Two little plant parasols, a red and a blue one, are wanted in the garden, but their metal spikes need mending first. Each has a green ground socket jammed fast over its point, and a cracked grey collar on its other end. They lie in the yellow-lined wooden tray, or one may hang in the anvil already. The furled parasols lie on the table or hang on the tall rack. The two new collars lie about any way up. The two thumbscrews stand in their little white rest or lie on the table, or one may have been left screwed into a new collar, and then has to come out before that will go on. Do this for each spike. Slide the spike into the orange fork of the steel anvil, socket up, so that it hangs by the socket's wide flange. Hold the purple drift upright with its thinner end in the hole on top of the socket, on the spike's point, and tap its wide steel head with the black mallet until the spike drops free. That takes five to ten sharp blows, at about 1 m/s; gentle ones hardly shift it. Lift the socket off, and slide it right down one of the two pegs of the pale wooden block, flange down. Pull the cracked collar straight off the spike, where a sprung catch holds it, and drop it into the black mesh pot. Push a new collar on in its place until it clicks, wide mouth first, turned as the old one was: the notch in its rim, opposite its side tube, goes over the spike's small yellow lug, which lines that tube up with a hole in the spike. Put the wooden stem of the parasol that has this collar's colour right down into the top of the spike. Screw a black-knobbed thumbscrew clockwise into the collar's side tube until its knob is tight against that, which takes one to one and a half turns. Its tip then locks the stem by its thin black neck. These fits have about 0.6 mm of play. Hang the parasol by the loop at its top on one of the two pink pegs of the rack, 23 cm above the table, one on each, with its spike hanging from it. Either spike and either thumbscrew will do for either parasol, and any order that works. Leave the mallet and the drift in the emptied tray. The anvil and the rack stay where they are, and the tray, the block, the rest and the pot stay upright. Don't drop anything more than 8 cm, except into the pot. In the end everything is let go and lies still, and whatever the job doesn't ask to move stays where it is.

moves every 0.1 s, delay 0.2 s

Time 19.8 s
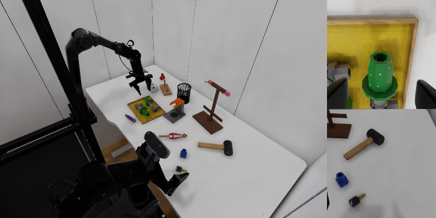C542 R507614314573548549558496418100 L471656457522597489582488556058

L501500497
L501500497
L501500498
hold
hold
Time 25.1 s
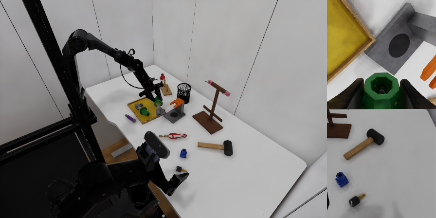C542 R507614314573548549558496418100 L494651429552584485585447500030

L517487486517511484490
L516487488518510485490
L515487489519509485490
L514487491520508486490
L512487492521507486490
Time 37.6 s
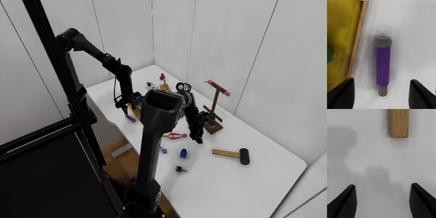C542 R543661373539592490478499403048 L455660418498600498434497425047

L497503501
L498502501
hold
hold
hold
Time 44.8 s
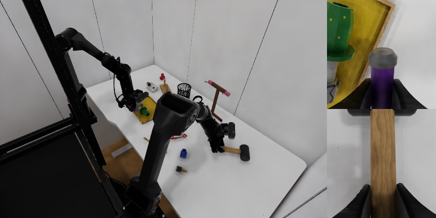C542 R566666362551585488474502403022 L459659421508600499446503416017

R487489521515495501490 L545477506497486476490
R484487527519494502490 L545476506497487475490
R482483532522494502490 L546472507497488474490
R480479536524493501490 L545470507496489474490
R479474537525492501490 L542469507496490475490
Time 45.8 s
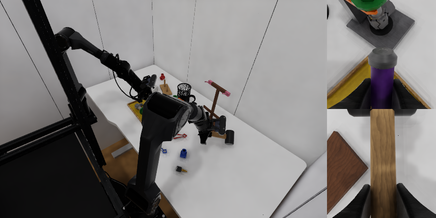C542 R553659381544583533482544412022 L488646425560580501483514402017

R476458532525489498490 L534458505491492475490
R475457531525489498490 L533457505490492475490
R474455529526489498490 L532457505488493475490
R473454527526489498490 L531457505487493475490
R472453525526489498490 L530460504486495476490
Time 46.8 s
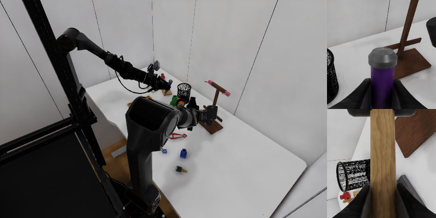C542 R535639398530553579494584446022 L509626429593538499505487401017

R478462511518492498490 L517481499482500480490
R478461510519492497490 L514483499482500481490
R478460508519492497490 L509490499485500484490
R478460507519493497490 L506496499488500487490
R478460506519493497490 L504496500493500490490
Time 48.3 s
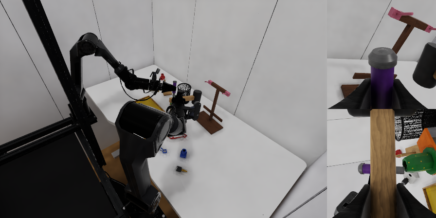C542 R516624401513522597493597479022 L516628429599510493498454411017

R488468500514496497490 L503490501499499496490
R489469500513497496490 L502491501500500496490
R492471500512497496490 L502491501500500496490
R494473500510498496490 L502491501500500497490
R496473500510498495490 L502492500
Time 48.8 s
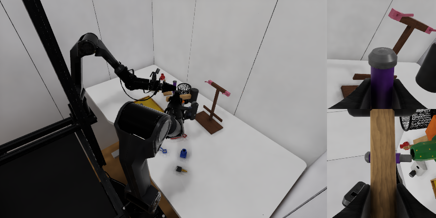C542 R513622401510517598491598484022 L516628429599509493498454411017

R496474500509498495490 L502493500
R496475500509498495490 L502493500
R497478501508499496490 L502493500
R498485501506499497490 L501495500
R499492501503499498490 L501496501
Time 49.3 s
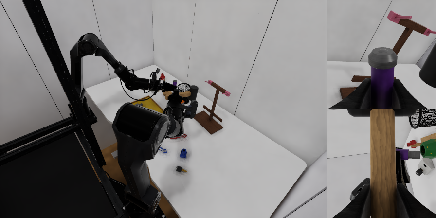C542 R512618401509512599493599488022 L516627429599508493498454411017

R500496501 L500497500
L500498500
hold
hold
hold
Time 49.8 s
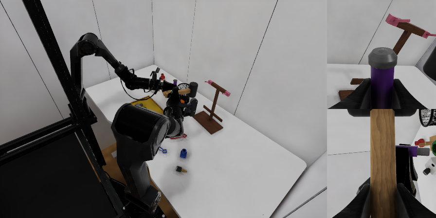C542 R511615401508508599495600492022 L516626429600507493497454411017

hold
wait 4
L500501499499498499490
L501502498498496498490
L501504499499496498490
L500508498
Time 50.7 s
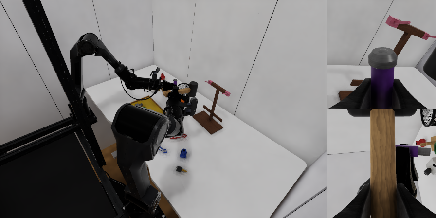C542 R511615401508508599495600492022 L517625430600505495498453412017

L499511498
L499512497
L499513497
L499513497
L499513497
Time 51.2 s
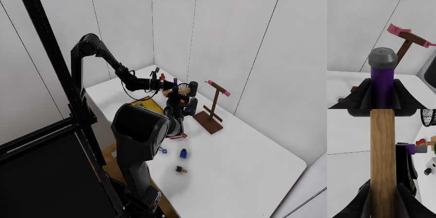C542 R511615401508508599495600492022 L517625430600502498499453412017

L498513497
L498514497
L498514498
L499513498
L499512498
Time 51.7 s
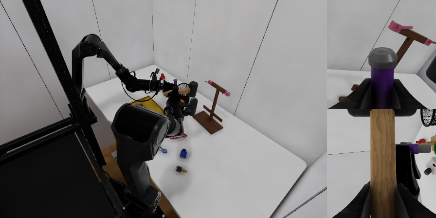C542 R511615401508508599495600492022 L517626430600502498499453412017

L499511498
L498510498
L498509498
L498509499
L499508499
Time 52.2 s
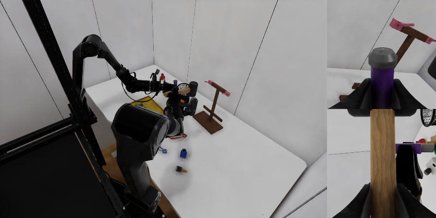C542 R511615401508508599495600492022 L517627430600502497499453412017

L499505499
L500503499
hold
hold
hold
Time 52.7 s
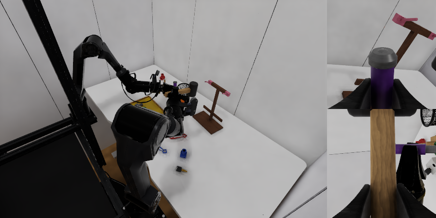C542 R511615401508508599495600492022 L517629430600504498500453412017

hold
L500501499500503500490
L500501500500506500490
L500501502500505500490
L501501504500503500490
L501499505
L502499506
L502499506
L502499506
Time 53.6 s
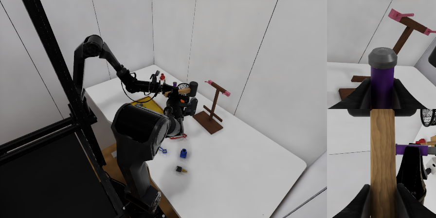C542 R511615401508508599495600492022 L516630429600504493495453412017

L502498503503499500490
L501497501506499500490
L501497500511499500490
L501498499514499500490
L501498498516499500490
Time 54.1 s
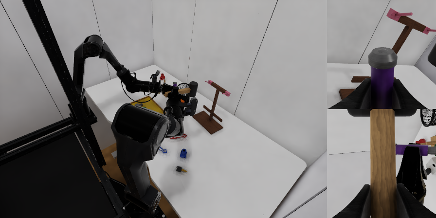C542 R511615401508508599495600492022 L516630429600504492494456410017

L501498497518498500490
L500499496519498500490
L500500496520498500490
L499502496519498501490
L499503495519498501490
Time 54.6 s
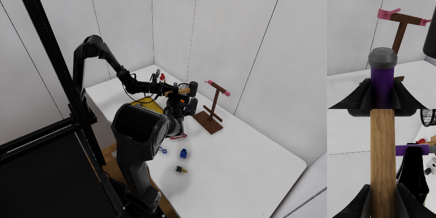C542 R511615401508508599495600492022 L517629427600503493494479402017

L499503497513499501490
L499503499507499501490
L499503500
L499503501
L499503501
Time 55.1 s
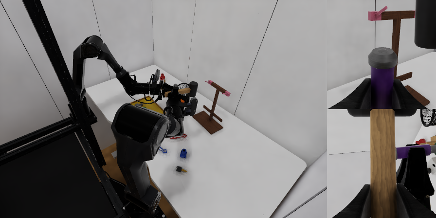C542 R511615401508508599495600492022 L517629425600503495495499400017

L499503501
L499503501
L499503501
L499503501
L500502501
L500502501
L500502500
L500502501
L500502501
L500502500
L500502500
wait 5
R485487511502494499490
R470473522505488497490
R458464527507483496490
R451462527507481495490
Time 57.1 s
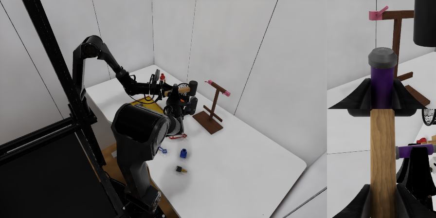C542 R510613403506507600496600493022 L517629425600504495495498400017

R466482518504487497490
R482502509501493498490
R494515504498497500490
R499516502
R499514501499498500490
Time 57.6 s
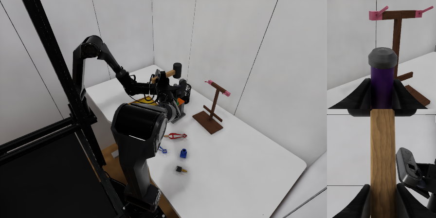C542 R496601411486499599502600502022 L517629425600504495495498400017

R499514500
R499515500
R499513499
R500510499
R500507499
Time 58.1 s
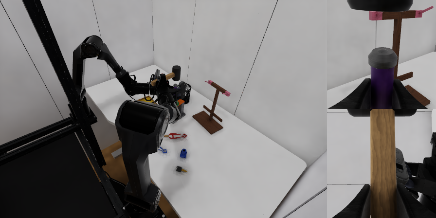C542 R495605412485500599502600500022 L517629425600504495495498400017

R501505499
R501505499
R501505499
R501505499
R501503499
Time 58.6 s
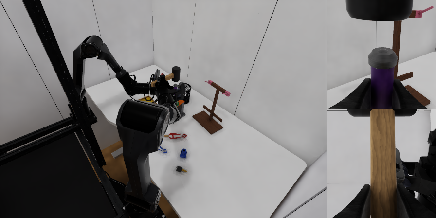C542 R495607412484500599503600500022 L517629425600504495495498400017

R501502499
hold
hold
hold
hold
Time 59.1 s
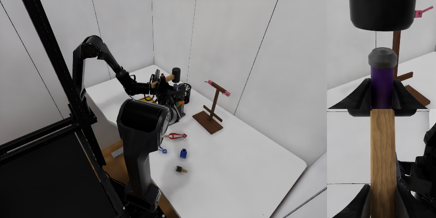C542 R495608412484501599502600500022 L517629425600504495495498400017

R500472500511500497490
R500419495531502491490
R500397489540503489490
R499414489532503491490
R497448491519501495490
R496481496506499498490
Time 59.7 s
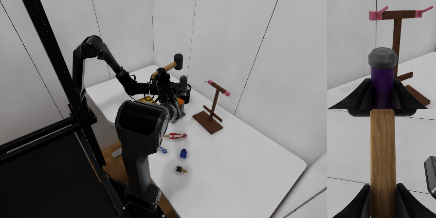C542 R497590411486477596510596525022 L517629425600504495495498400017

R496495500
R496497501
R496497501
R496497501
R497497501
R498497500
R499498500
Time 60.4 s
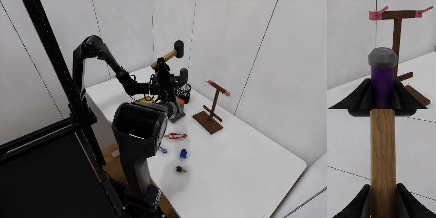C542 R496581410486467593513593535022 L517629425600504495495498400017

hold
hold
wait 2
R501500499500499499490
R501501497500495496490
R502502496500493495490
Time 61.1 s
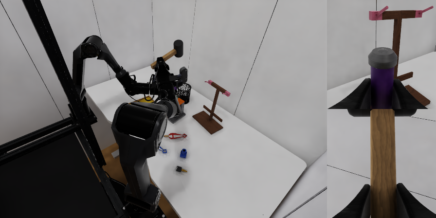C542 R496581410485467593513593535022 L517629425600504495495498400017

R502501496500494497490
R501501498501497499490
R502502500
R503502500
R503502500
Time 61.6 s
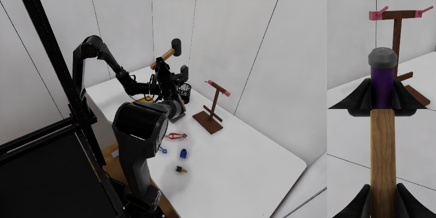C542 R495581408477468592515592535022 L517629425600504495495498400017

R503503501
R503502501
R503502500
R503500499
hold
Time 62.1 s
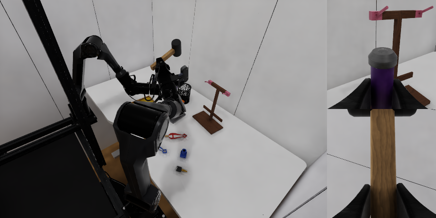C542 R495581409477468592514592535022 L517629425600504495495498400017

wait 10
R498499499
R498499499
R499498499
R499498499
R499498499
R498498499
R500499500502503493490
R503501501503508486490
R505502502504512481490
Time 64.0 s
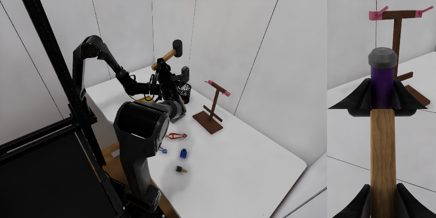C542 R496582409478468592516592535022 L517629425600504495495498400017

R506502503504513479490
R507502503503513479490
R507503503502513479490
R508504503502514479490
R509505503501515479490
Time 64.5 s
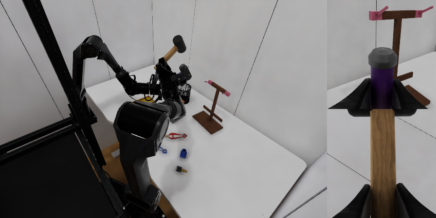C542 R499581409483466593544582538022 L517629425600504495495498400017

R509506503500515479490
R509506504499514479490
R509507504499514480490
R510507504498515480490
R511508504498515480490
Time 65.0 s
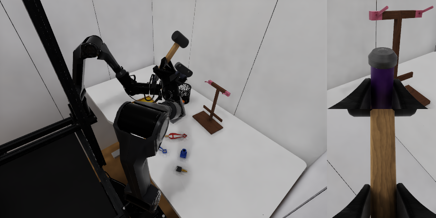C542 R502580409489464593570563533022 L517629425600504495495498400017

R511509505497515480490
R511510505496515480490
R512511505495515481490
R512512505494515482490
R512513506494515482490
